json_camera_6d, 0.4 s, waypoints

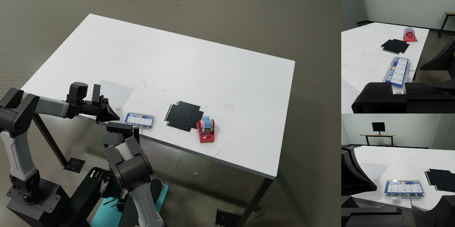R -169 81 1213, 16 -64 75, 99 12 -11, 64. L -231 22 1249, 93 15 32, 8 79 -61, 1. Camera 1049, 0 -60 -80
{"right": {"position": [-0.169, 0.081, 1.213], "rotation": [0.026, -0.760, -0.650, 0.987, 0.124, -0.105], "gripper": 0.064}, "left": {"position": [-0.231, 0.022, 1.249], "rotation": [0.349, -0.600, -0.720, 0.084, 0.786, -0.613], "gripper": 0.001}}

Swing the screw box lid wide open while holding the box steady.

{"right": {"position": [-0.171, 0.068, 1.243], "rotation": [0.018, -0.769, -0.639, 0.986, 0.121, -0.118], "gripper": 0.040}, "left": {"position": [-0.231, 0.022, 1.249], "rotation": [0.348, -0.599, -0.721, 0.083, 0.786, -0.612], "gripper": 0.002}}
